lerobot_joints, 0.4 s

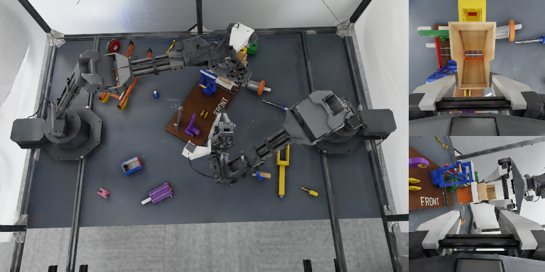R joints 24 37 5 -71 106 56, 9 -63 155, 100 1 -5, 5 -17 98, 53. L joints 11 39 -40 14 82 -48, 143 -86 157, 22 -14 -97, -54 -84 0, 51. Camera -319 -13 968, 30 1 -95, -2 -100 -1
{"right_j1.pos": 23.9, "right_j2.pos": 37.2, "right_j3.pos": 4.8, "right_j4.pos": -71.2, "right_j5.pos": 106.3, "right_j6.pos": 56.2, "right_grip.pos": 86, "left_j1.pos": 11.0, "left_j2.pos": 38.9, "left_j3.pos": -40.3, "left_j4.pos": 13.6, "left_j5.pos": 81.6, "left_j6.pos": -48.3, "left_grip.pos": 82}

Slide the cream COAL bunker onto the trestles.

{"right_j1.pos": 23.9, "right_j2.pos": 37.2, "right_j3.pos": 4.8, "right_j4.pos": -71.2, "right_j5.pos": 106.3, "right_j6.pos": 56.2, "right_grip.pos": 85, "left_j1.pos": 11.2, "left_j2.pos": 38.3, "left_j3.pos": -39.5, "left_j4.pos": 13.5, "left_j5.pos": 81.2, "left_j6.pos": -47.9, "left_grip.pos": 17}
